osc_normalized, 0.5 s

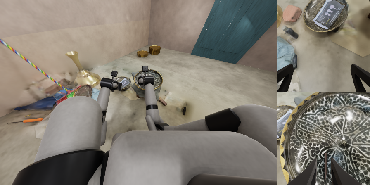R 631 16 309, 80 4 -60, 4 -100 -1, 21. L 582 278 290, 72 13 -68, -5 -97 -23, 89. Base. Camera 64 60 740, 69 0 -72, 0 -100 0

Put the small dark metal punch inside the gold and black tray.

[-0.111, -0.002, 0.285, 0.005, -0.032, 0.002, 0.52, 0.000, 0.000, 0.000, 0.000, 0.000, 0.000, -0.98, 0.000, 0.000, 0.000]
